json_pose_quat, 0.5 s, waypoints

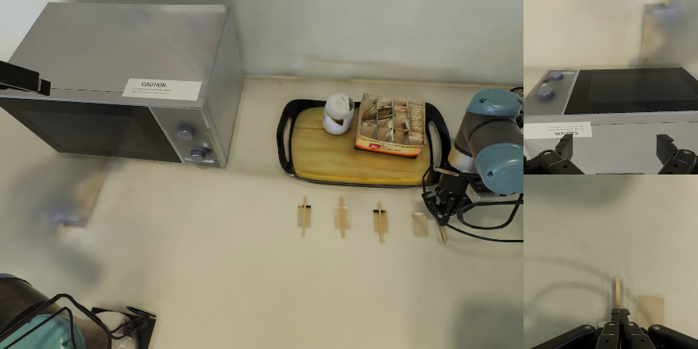R 403 -326 34, -36 -7 -93, -18 98 0, 3. L 375 466 430, 49 1 -87, 0 100 1, 88. Camera 96 4 778, 44 14 -89, 17 -98 -8
{"right": {"position": [0.403, -0.326, 0.034], "rotation": [0.185, 0.091, -0.978, 0.017], "gripper": 0.003}, "left": {"position": [0.375, 0.466, 0.430], "rotation": [0.252, 0.002, 0.968, 0.005], "gripper": 0.088}}

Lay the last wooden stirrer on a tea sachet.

{"right": {"position": [0.392, -0.287, 0.021], "rotation": [0.191, 0.031, -0.981, 0.006], "gripper": 0.000}}
